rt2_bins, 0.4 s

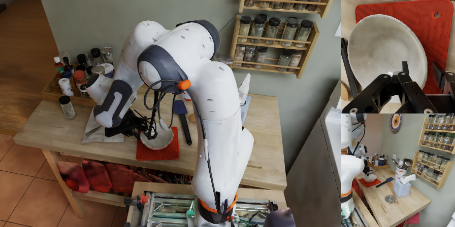R 304 294 52, 4 -46 -89, -7 89 -46, 39. Camera -449 115 964, 70 5 -71, 8 -100 0

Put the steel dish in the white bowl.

0 126 147 167 128 128 128 145
